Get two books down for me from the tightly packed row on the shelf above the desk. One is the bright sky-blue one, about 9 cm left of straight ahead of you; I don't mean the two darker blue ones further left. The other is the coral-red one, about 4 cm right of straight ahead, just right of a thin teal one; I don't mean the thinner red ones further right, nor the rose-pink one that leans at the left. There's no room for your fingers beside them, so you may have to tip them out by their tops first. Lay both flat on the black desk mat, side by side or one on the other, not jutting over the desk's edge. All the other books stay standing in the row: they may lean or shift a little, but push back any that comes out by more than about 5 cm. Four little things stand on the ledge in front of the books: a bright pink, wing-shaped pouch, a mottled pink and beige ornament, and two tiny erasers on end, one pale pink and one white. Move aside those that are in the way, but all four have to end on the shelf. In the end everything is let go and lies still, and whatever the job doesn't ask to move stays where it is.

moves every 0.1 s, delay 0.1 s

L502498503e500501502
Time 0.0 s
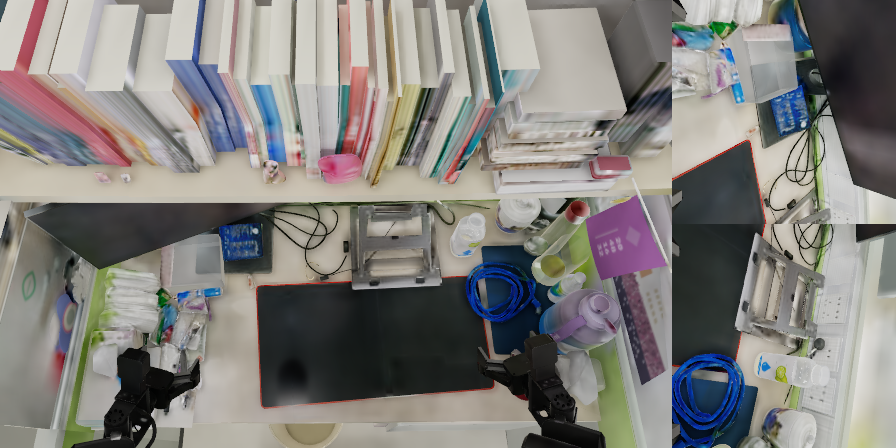C566 R587770309480560577596497527107e583760192 L420774303521560577597497476107e421758186

L509492512504502499500e498502508
L520482524508504498500e496504515
L529473533510504498500e494506525
L538461541513505497500e493507534
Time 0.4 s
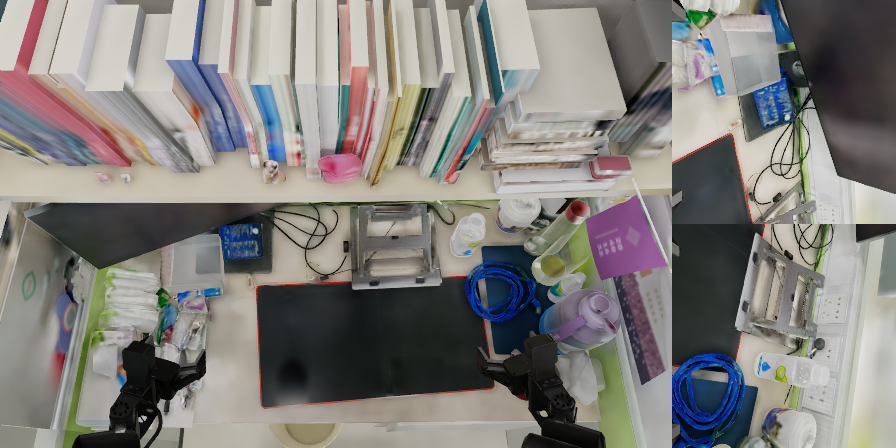C566 R587770309480560577596497527107e583760192 L426767312524553582596498473107e419760192

L546451544516507496500e492506541
L551443544518508496500e490504546
L555437541518508495500e489500551
L558432536517507495500e488496556
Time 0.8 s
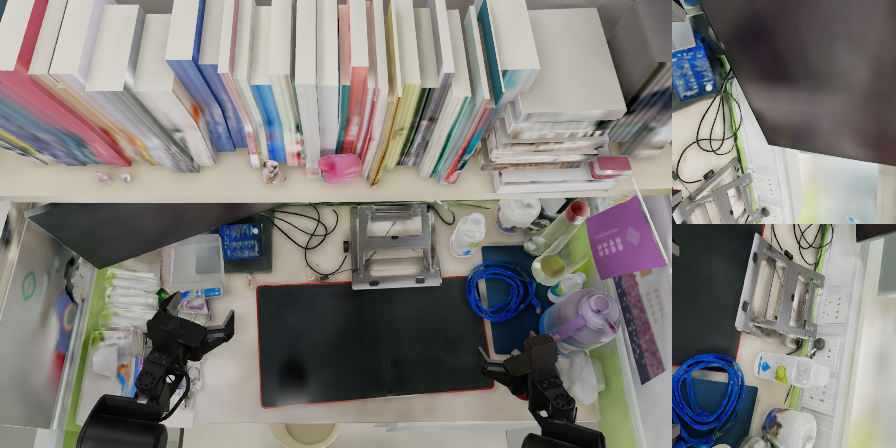C566 R587770309480560577596497527107e583760192 L446745330535530589593500464107e415761209

L558428529516507495500e488491559
L557428521515507494500e487485558
L553432514513505495500e487479556
L548440508510504496500e487474554
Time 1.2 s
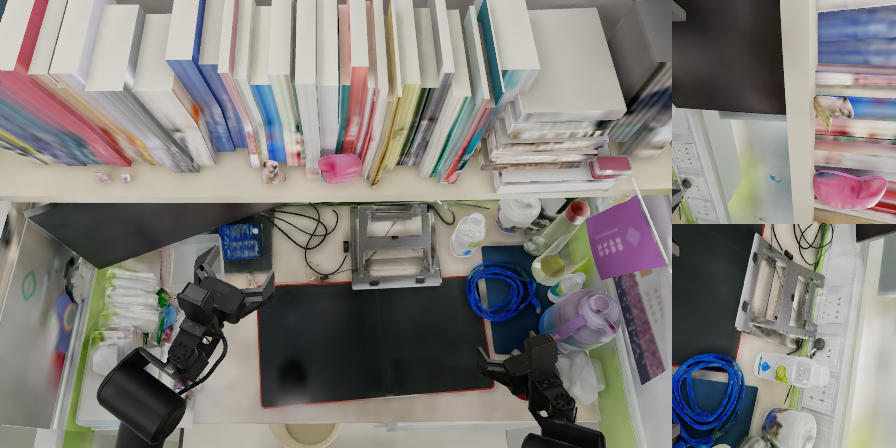C566 R587770309480560577596497527107e583760192 L469717340543508590590500457107e410755231

L541446505507503497500e487469551
L532455503504501498500e487465546
L524462502502498499500e487462541
L517471502500496501500e487461535
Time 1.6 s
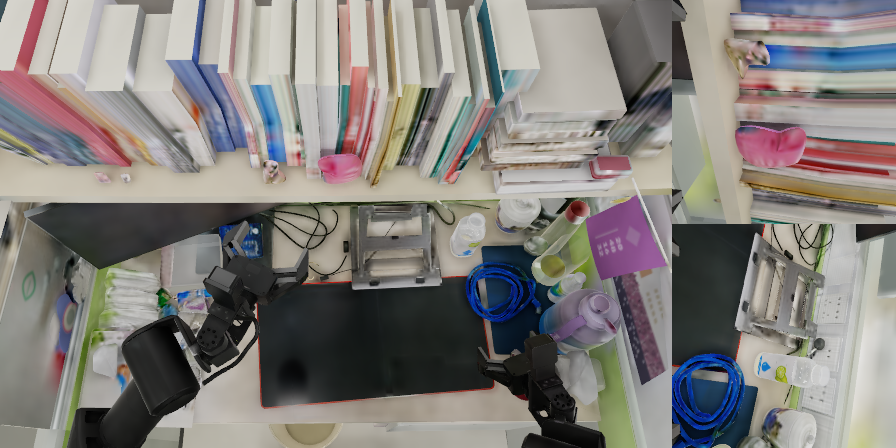C566 R587770309480560577596497527107e583760192 L482698342543501590590498457107e404743250

L509478503499495502500e488461529
L501484504498493502500e488462522
L495489505497492503500e489464518
L492492505496492503500e491468514
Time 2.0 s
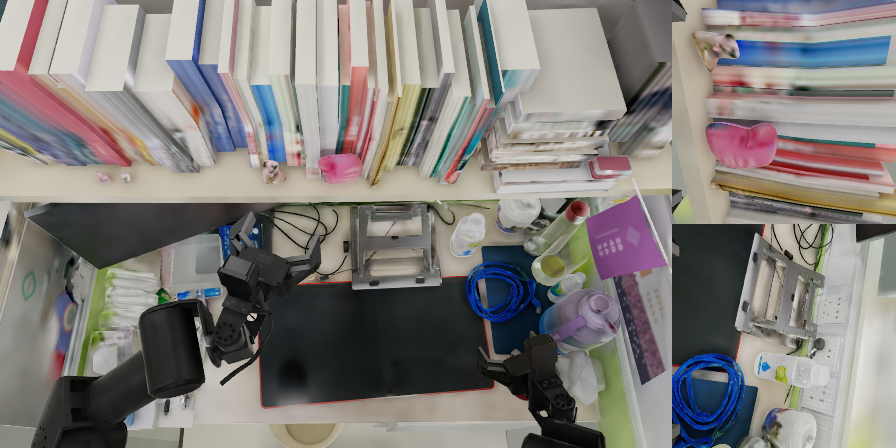C566 R587770309480560577596497527107e583760192 L483692343534506594594499466107e399728260

L489493505496492503500e493472510
L489495504497492502500e494477507
L490496503498494502500e495484504
L494499502499497501500e497491502
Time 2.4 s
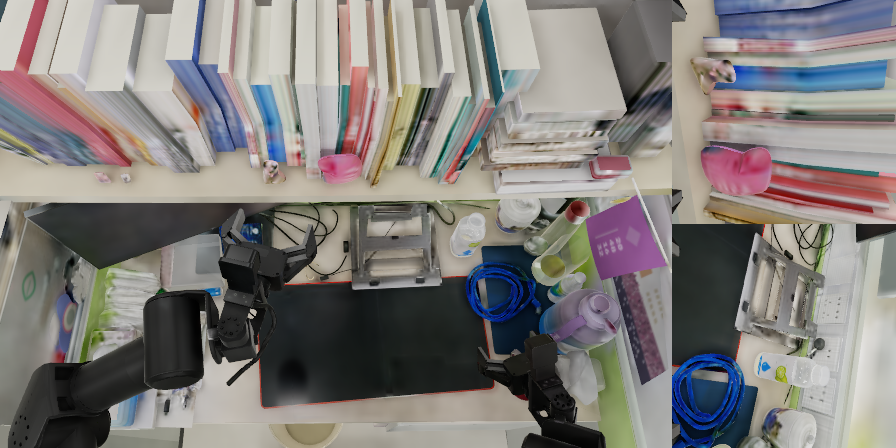C566 R587770309480560577596497527107e583760192 L479690344523512597597500477107e397719263

L497499502e498496500
hold
hold
hold
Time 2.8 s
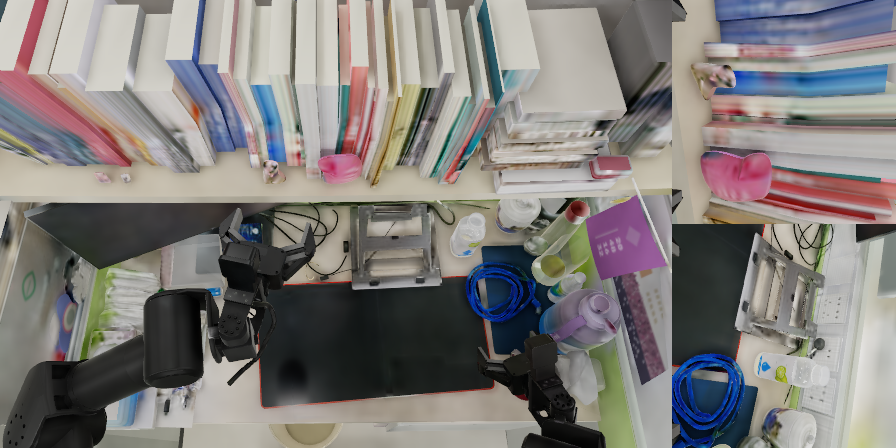C566 R587770309480560577596497527107e583760192 L478690344522512597597500478107e397718264

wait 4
L498505510500497500460
L496510520500494500460
L498513524499493500464
L498513524499494500484
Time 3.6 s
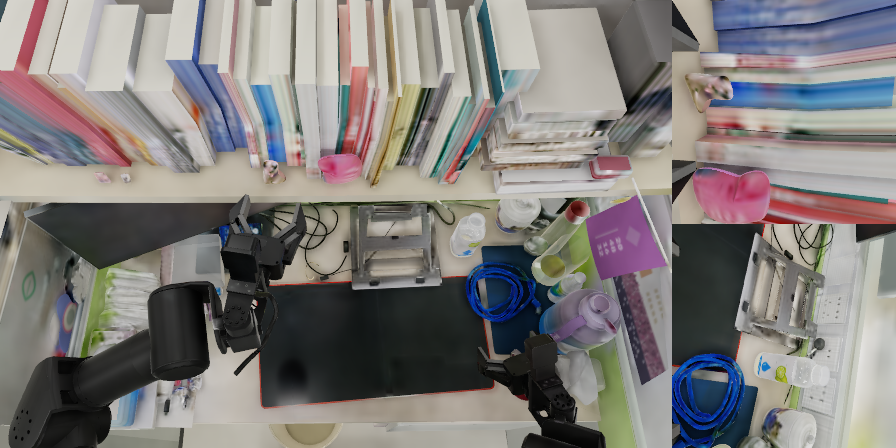C566 R587770309480560577596497527107e583760192 L476693351514512598599500485067e399719265

L500508513500497500500
L501505512500498500500
L502504516
L503504516
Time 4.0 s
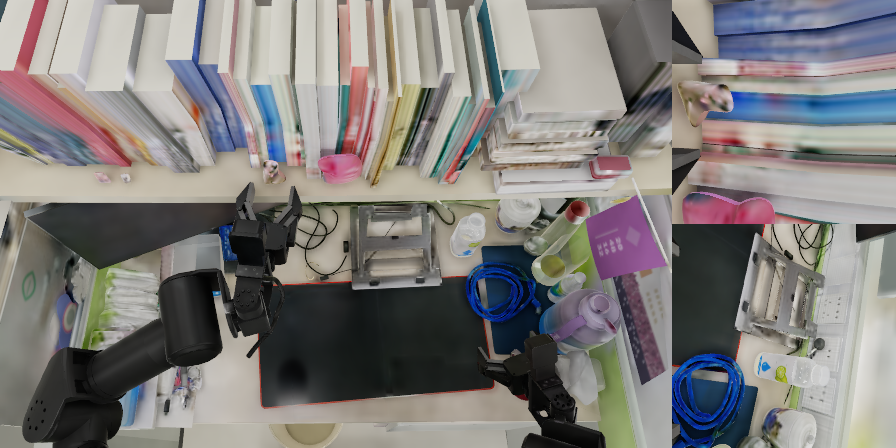C566 R587770309480560577596497527107e583760192 L476695358510512599599500489063e402720267

L502502509
L502501507
L502501508
L503501508
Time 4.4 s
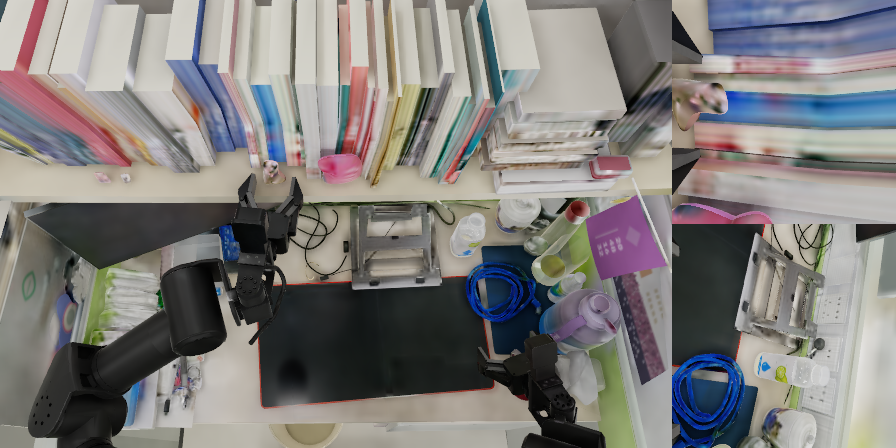C566 R587770309480560577596497527107e583760192 L475696362510512599599500490063e403720268

L503501506
L503500505
L502500505
L503500506
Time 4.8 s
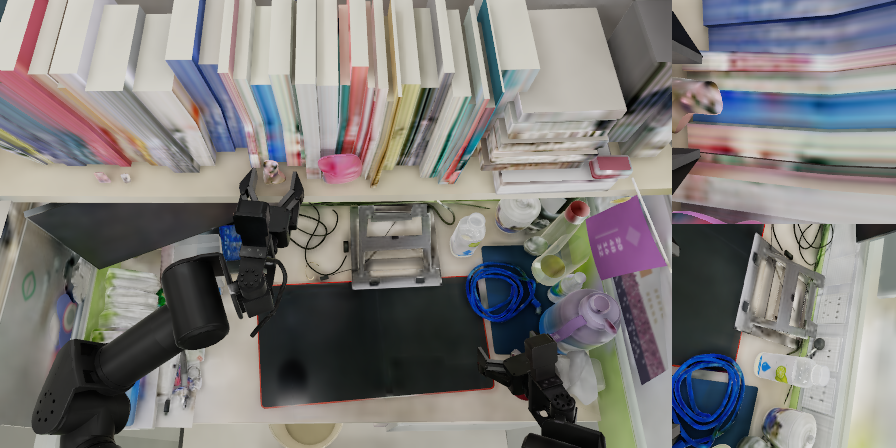C566 R587770309480560577596497527107e583760192 L476696364510512599599500490063e404720269

L502500505
L502500502
L502500501
L502500500
